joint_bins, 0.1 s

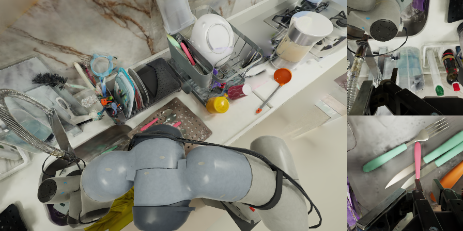R joints 53 56 3 -89 -11 145 -101, 398 259 101, 6 -3 -100, -27 -96 1, 23. L joints 5 -63 5 -159 2 125 9, 346 352 594, 48 2 -88, 2 100 3, 87. Camera 131 -47 1014, 36 -26 -90, -58 -81 0

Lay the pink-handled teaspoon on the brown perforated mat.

127 128 129 128 128 128 128 65 128 128 128 128 128 128 128 254
